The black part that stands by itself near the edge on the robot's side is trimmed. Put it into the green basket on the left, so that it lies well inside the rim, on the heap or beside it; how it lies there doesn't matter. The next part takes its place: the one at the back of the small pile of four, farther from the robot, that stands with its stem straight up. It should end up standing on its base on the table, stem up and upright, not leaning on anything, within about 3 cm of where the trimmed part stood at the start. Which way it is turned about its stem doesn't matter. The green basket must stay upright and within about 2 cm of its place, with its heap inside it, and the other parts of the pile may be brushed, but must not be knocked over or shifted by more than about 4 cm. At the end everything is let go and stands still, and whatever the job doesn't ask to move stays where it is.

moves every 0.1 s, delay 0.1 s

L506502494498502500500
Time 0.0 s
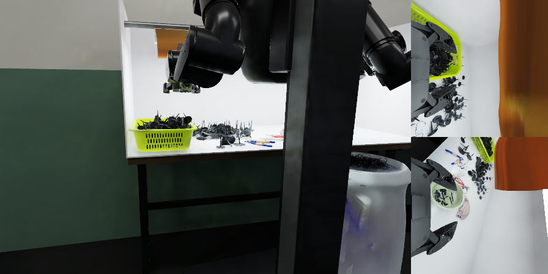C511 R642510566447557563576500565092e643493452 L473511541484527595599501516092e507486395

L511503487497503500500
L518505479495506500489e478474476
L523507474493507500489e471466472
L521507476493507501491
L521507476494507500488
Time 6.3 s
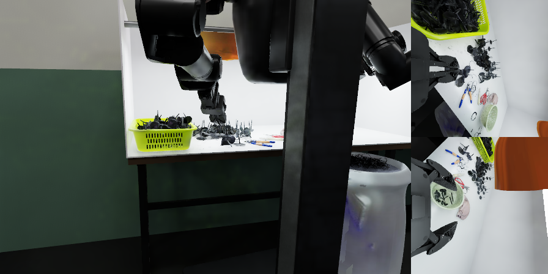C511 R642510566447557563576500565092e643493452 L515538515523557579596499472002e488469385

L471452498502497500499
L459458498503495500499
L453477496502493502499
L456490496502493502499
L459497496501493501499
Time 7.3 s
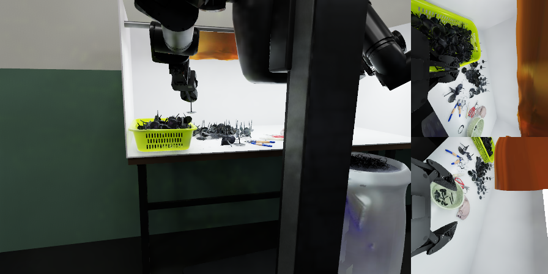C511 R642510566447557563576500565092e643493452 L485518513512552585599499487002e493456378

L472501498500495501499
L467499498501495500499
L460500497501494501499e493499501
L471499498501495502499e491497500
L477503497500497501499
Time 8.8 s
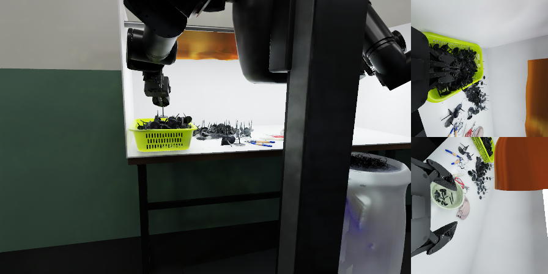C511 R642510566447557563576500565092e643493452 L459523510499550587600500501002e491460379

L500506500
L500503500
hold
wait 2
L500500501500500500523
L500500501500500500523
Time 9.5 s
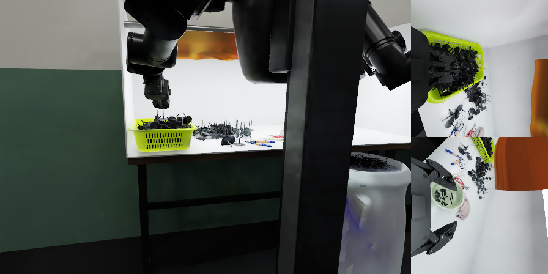C511 R642510566447557563576500565092e643493452 L459525510499550587600500501004e491461380

L499500500500500500519
L499500500500499500507
hold
hold
hold
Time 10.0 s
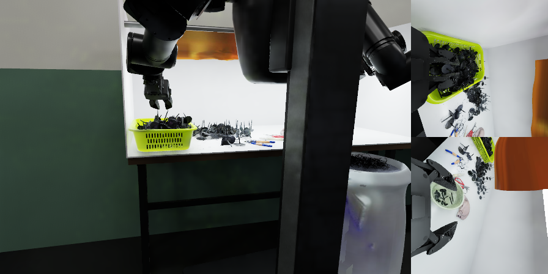C511 R642510566447557563576500565092e643493452 L459525510499550587600500501023e491460379

hold
L500491494500500500506
L500484488500500500506
L513483490499505501510
L527486496498509501507
L526489500498508501505
L527496504498509500500e485489500
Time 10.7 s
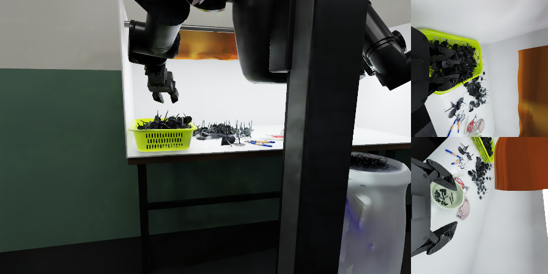C511 R642510566447557563576500565092e643493452 L465518508505551586600500494033e492454377

L532500508498511500500e478494503
L537502511498512500500
L525501507499508501500
L525501508500508501500
L531502510499510500500
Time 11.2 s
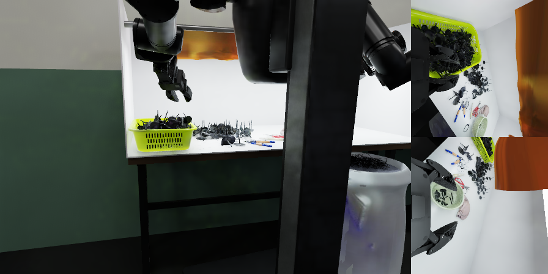C511 R642510566447557563576500565092e643493452 L479518511518553583598500479034e484453379

L538501513498512500500
L525500509499508500500
L524503510500508500500
L528509512499509501500e467510521
L534511514498511501500e461514528
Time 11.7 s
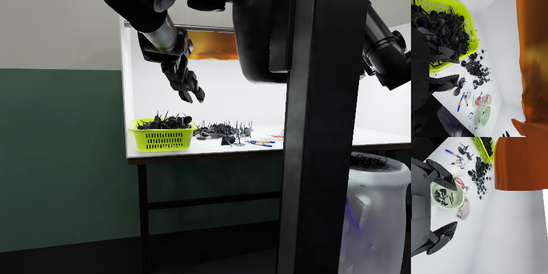C511 R642510566447557563576500565092e643493452 L493520516530555578593500464034e473457384

L524508508498508500500
L520512510499507501500
L521519514498507501500
L526522516498509501500
L518514511499506501500
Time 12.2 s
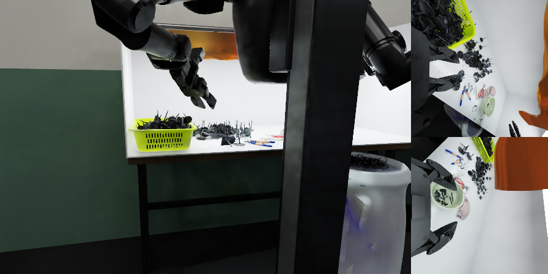C511 R642510566447557563576500565092e643493452 L506527523540558571587500451034e460464397

L514515509499505501500
L514518510498505501500
L513518510498505501500
L511513509499504501500
L508511507499503501500
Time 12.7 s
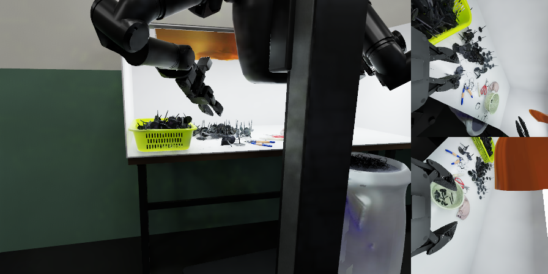C511 R642510566447557563576500565092e643493452 L513534528545560566583500444034e455472408

L505508504
L504507504
L505507503500501500500
L504507503499502500500e497504508
L504506503e497504509
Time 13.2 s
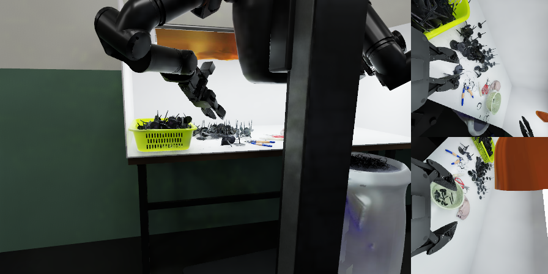C511 R642510566447557563576500565092e643493452 L516538530547561564581500441034e455476412

L503506503500502501500
L503506503
L502504501
L501502500
hold
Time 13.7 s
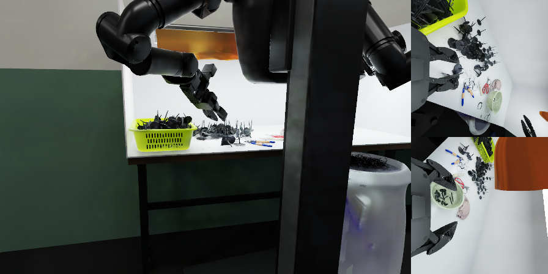C511 R642510566447557563576500565092e643493452 L518540531548561563580500440034e454478416

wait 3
L502506505
L506510509
L511516513499500500491
L513517515499501500491
L511514513500501499493
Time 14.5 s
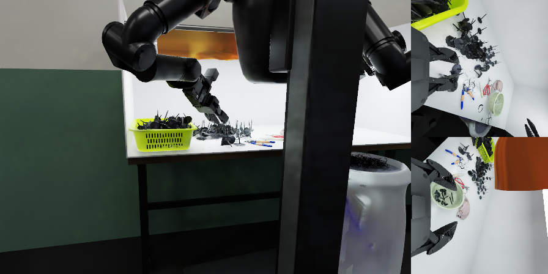C511 R642510566447557563576500565092e643493452 L520545535547562563580500440030e457482419

L508511511500500499495
L507511508
L507509508
L506508506
L504505504
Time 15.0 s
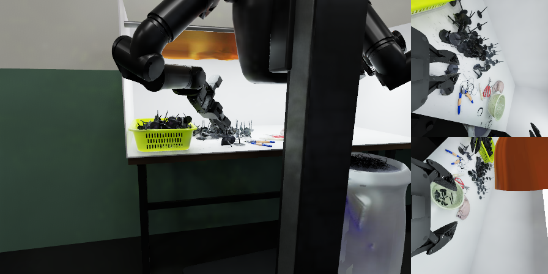C511 R642510566447557563576500565092e643493452 L524550540548562563580500440024e460488424

L503505503
L503505504
L504505504
L504505504
L503503503
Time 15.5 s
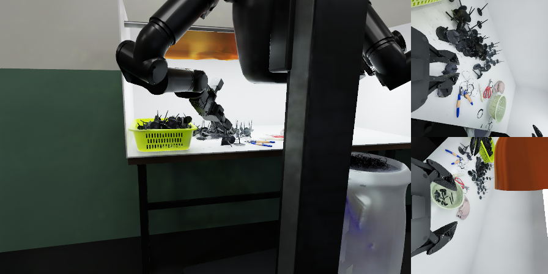C511 R642510566447557563576500565092e643493452 L526553542548562563580500440024e462490426

L501501501500500500476
L500500500500500500476
L500500500500500500484
hold
hold
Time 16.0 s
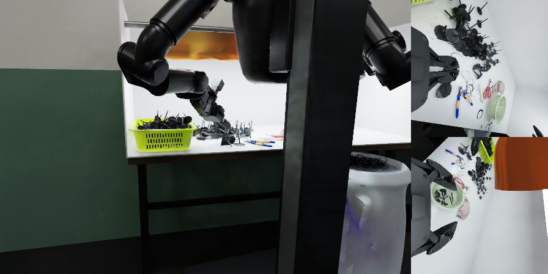C511 R642510566447557563576500565092e643493452 L526553542548562563580499440002e463491427

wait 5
L493498508
L487496516
L487486514
L494478506
L498465499501499500499
L497456495501498501499
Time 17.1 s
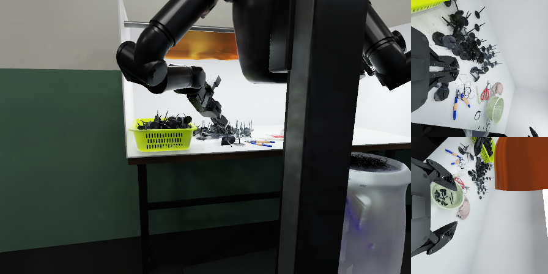C511 R642510566447557563576500565092e643493452 L523548545548562562580499440002e461490428

L495467482502494501499
L494482471502491500499
L495496462499490499499
L494497463499490500499
L494499462499489500499
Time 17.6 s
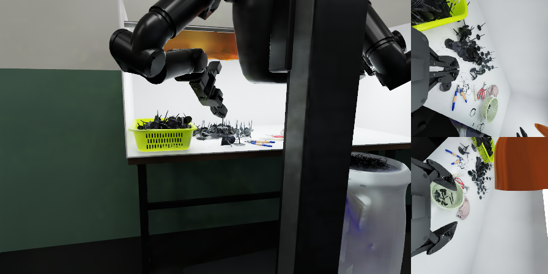C511 R642510566447557563576500565092e643493452 L520536534539561569587500451002e463485415

L494500461499489500499
L497501474499494499499
L498509476499494499499
L495515474500492501499
L497521469498493500499
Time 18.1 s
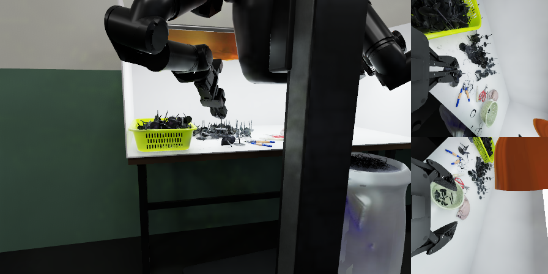C511 R642510566447557563576500565092e643493452 L517537521527560575594501465002e467475399

L500523481498496499499
L500523492
L500520498
L500515500
L500512500
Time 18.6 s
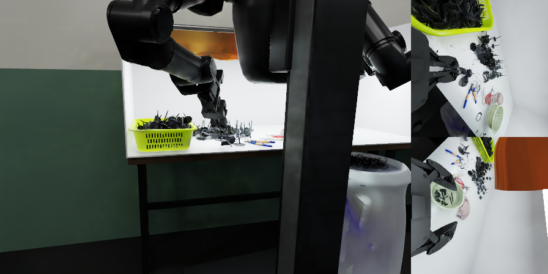C511 R642510566447557563576500565092e643493452 L517547515524562575595500470002e470472394

L501508500
L501507500
L501507500
L500508500
L500507500
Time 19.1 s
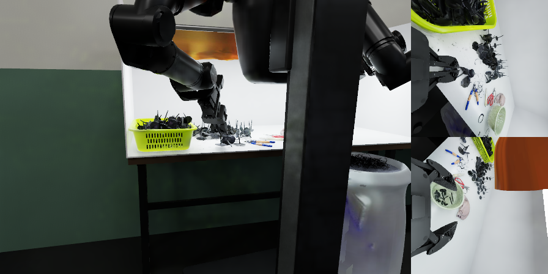C511 R642510566447557563576500565092e643493452 L517551514524562575595500470002e471473395

L500506500
L500504500
hold
hold
hold
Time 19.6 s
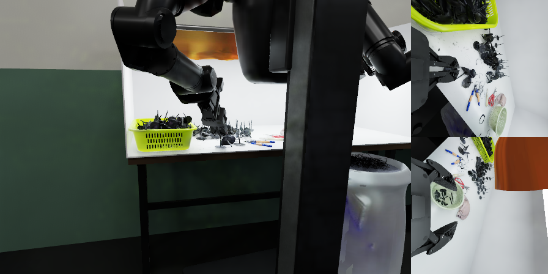C511 R642510566447557563576500565092e643493452 L517553515524562575595500470002e471474395

L500500500500500500519
L500500500500500500519
L500500500500500500516
L500500500500500500506
hold
hold
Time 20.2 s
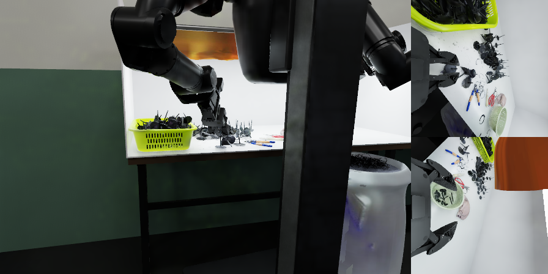C511 R642510566447557563576500565092e643493452 L517553515524562575595500470019e471474395

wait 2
L499494496500500500506
L498488491500500500506
L494478483500500500515
L492472478500500500512
L491469475500500500519
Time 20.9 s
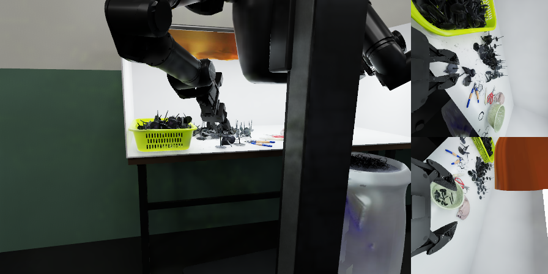C511 R642510566447557563576500565092e643493452 L516547510524561575595499470029e469467392

L491469475500500500514
L493477480500500501514
L495484485499500501508
L497492492
L499497498
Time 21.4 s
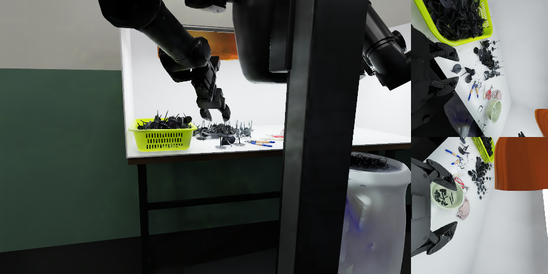C511 R642510566447557563576500565092e643493452 L513536501524562575595500470049e465450386

hold
hold
hold
hold
hold
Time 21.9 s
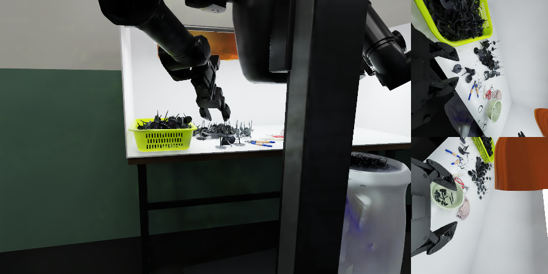C511 R642510566447557563576500565092e643493452 L513536500524562575595500470050e465449386

hold
hold
hold
hold
hold
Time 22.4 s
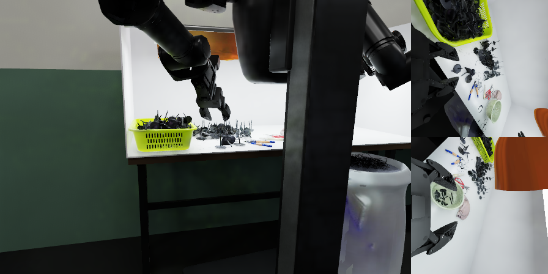C511 R642510566447557563576500565092e643493452 L513536500524562575595500470050e465449386

hold
hold
hold
hold
hold
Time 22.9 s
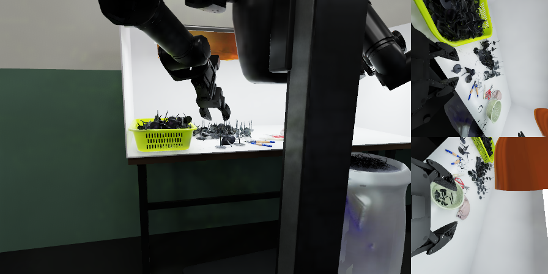C511 R642510566447557563576500565092e643493452 L513536500524562575595500470050e465449386

done
